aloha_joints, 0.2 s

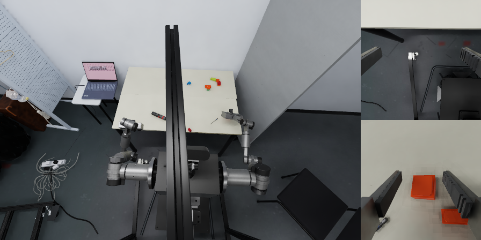R joints 133 -75 -93 -56 33 57 -8, 659 -352 47, 70 20 -69, 4 -97 -24, 48. L joints -110 -83 106 -133 -8 133 -22, 397 414 151, 30 3 -95, 1 -100 -2, 92. Camera -159 28 1338, 48 2 -87, 5 -100 0
[-1.912, -1.447, 1.849, -2.318, -0.139, 2.327, -0.376, 1.00, 2.321, -1.302, -1.619, -0.974, 0.573, 0.989, -0.136, 0.52]

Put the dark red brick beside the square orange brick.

[-1.917, -1.452, 1.855, -2.317, -0.138, 2.333, -0.380, 1.00, 2.392, -1.277, -1.646, -1.069, 0.586, 1.197, -0.176, 0.55]
